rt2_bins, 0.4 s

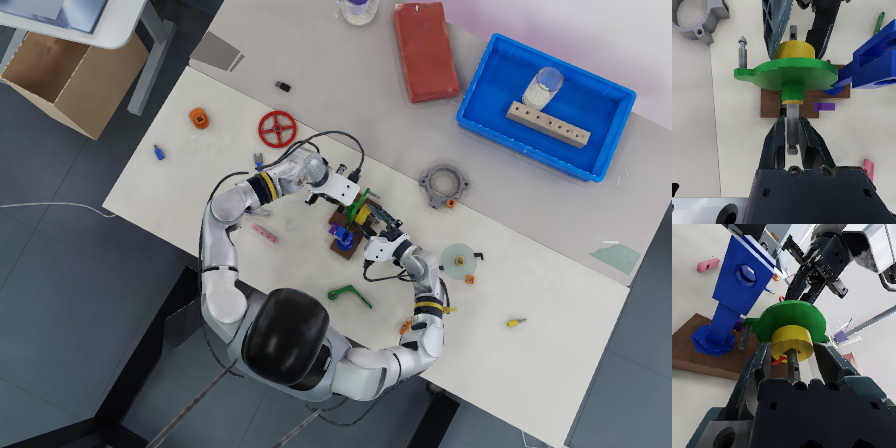R 317 -25 75, 35 91 -22, 75 -13 65, 46. L 328 41 80, -5 -48 -88, -99 13 -2, 12. Camera 49 -72 1468, 16 7 -98, 40 -91 0

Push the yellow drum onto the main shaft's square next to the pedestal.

0 127 131 130 128 127 130 255 127 128 127 128 129 127 255
